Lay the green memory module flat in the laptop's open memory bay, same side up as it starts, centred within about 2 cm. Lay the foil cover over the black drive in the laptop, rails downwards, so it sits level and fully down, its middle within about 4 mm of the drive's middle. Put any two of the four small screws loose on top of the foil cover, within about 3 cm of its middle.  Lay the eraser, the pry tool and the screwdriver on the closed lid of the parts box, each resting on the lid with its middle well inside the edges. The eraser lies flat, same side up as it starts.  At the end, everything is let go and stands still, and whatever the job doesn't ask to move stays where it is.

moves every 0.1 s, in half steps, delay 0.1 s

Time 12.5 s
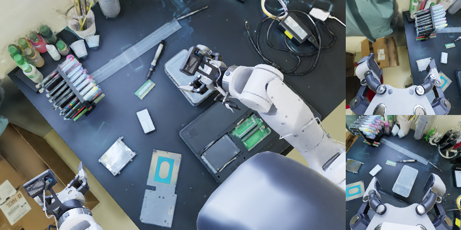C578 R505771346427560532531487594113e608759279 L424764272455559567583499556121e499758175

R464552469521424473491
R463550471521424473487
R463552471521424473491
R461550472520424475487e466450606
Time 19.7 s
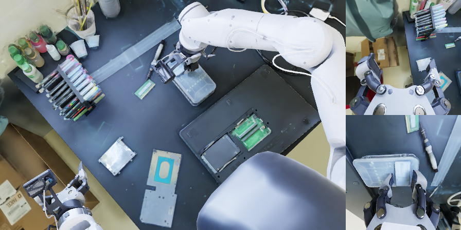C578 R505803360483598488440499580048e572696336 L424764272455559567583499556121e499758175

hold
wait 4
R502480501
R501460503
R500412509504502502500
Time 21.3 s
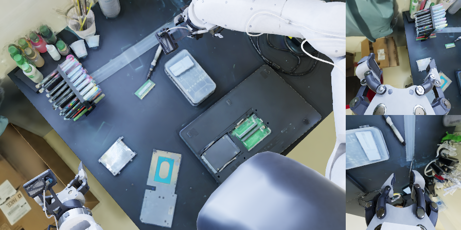C578 R508784386476594523451468581036e582686337 L424764272455559567583499556121e499758175

R525580606541520508490
R519586587531516505491
R514592567519510503495
R511580535509504500500
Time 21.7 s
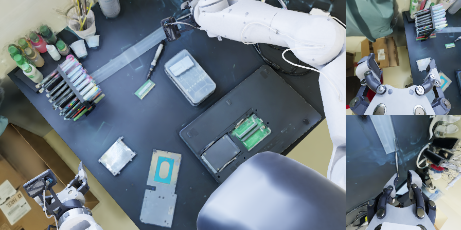C578 R512801409475583549464445575021e577701336 L424764272455559567583499556121e499758175

R506564510
R498534499
R501512498
hold
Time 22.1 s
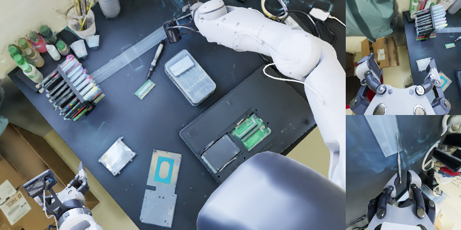C578 R513810410476583551464444574021e572709333 L424764272455559567583499556121e499758175

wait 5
R496504503
R495510504
R497516501
R496518498
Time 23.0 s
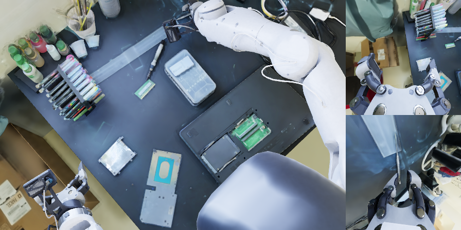C578 R512811411476582551464443574020e571711333 L424764272455559567583499556121e499758175

R498514499
R496514498
R498516499500502500500
R496514498
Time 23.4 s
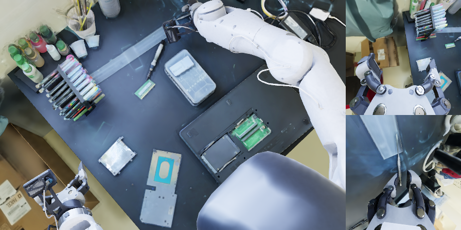C578 R512813412476582551465443574020e569713331 L424764272455559567583499556121e499758175

R497510496
R497508496
R499510497
R498510495
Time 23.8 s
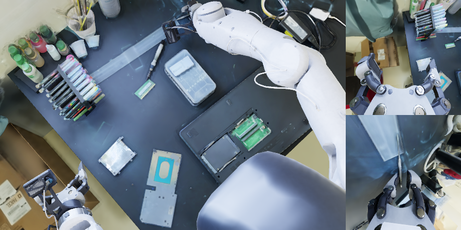C578 R512814412476582552465443574020e568715330 L424764272455559567583499556121e499758175

R498510495
R499508497
R500510496
R500500500
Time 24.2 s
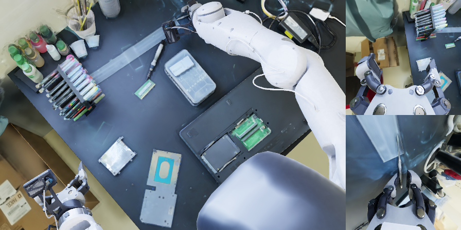C578 R512814412476582552465443574020e568716330 L424764272455559567583499556121e499758175

R500500500500500500500
hold
hold
R502504501500500500491
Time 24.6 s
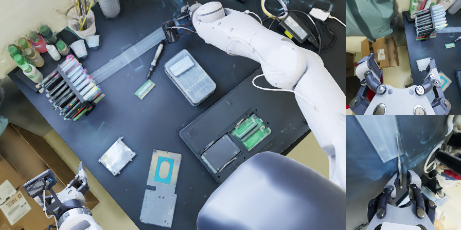C578 R512814412476582552465443574020e567716329 L424764272455559567583499556121e499758175

R502506501500500500491
R500508500500500500491
R496508498
R496506498
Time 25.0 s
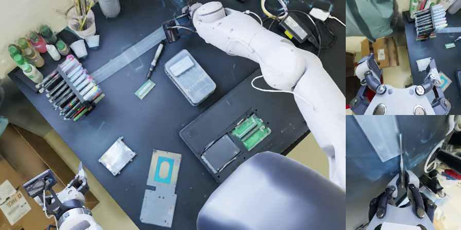C578 R512815413476582552465442574007e567717329 L424764272455559567583499556121e499758175

R497504496
R499502497
hold
hold
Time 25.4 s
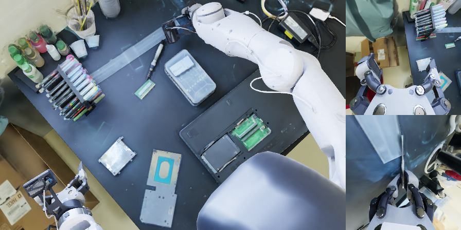C578 R512815413476582552465443574007e566718328 L424764272455559567583499556121e499758175

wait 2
R500504500
R503508495496500498500
R508512489491500495500
R513510480486500492500
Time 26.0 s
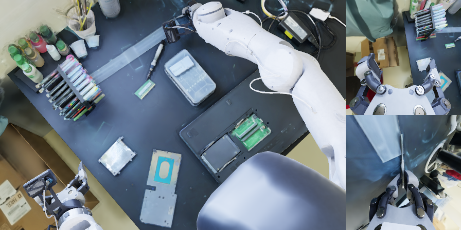C578 R512816413477583551465444575006e566718328 L424764272455559567583499556121e499758175

R519510474484500491500
R520510472482498491500
R520510475484498491500
R516510479488500493500
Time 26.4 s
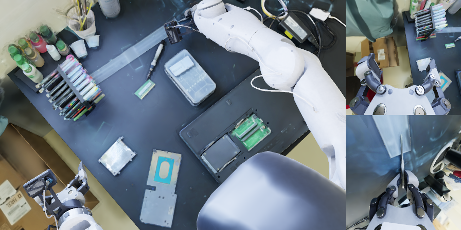C578 R515816409480588543463453580006e567716329 L424764272455559567583499556121e499758175

R513510484491500495500
R513510484491500495500
R515510481489498494500
R515506481488498493500
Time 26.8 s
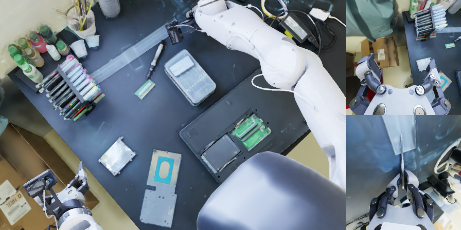C578 R516816408482591538462458582006e567716329 L424764272455559567583499556121e499758175

R515504481489500494500
R509502487494500494494
R506502492496500498494
R502502496498500499495
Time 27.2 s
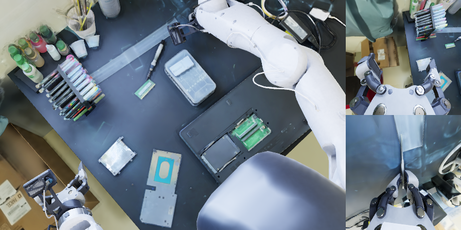C578 R519816405485593533461464584006e567715330 L424764272455559567583499556121e499758175

R502502496500500500495
R501502498501498498495
hold
R501504498
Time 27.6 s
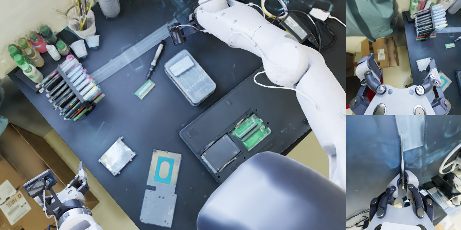C578 R519816405485593533460464584006e568714330 L424764272455559567583499556121e499758175

R501506498
R501506498
R500500500
hold
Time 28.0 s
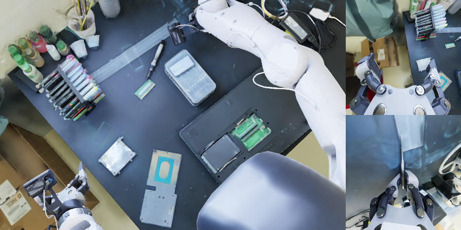C578 R519816405485593533460464584006e568713331 L424764272455559567583499556121e499758175

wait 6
R499476493
R499450486
R498430483
R498428478
